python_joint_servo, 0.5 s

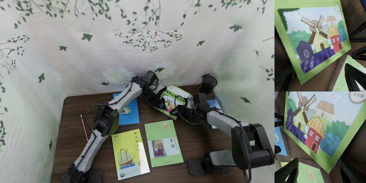R joints 4 81 33 -14 -32 33, 280 -209 44, 35 56 -75, -21 -73 -65, 66. L joints -42 149 137 -62 34 4, 350 -121 56, -20 -56 -80, -72 -47 51, 84. Camera -87 30 919, 53 -3 -85, -9 -100 -2
right.servo_j([0.075, 1.409, 0.576, -0.252, -0.560, 0.572])
right.gripper.move(0.066)
left.servo_j([-0.731, 2.593, 2.389, -1.091, 0.587, 0.072])
left.gripper.move(0.084)

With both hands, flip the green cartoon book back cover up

right.servo_j([0.092, 1.336, 0.853, -0.600, -0.679, 0.407])
left.servo_j([-0.786, 2.305, 2.101, -0.948, 0.657, -0.069])
left.gripper.move(0.083)
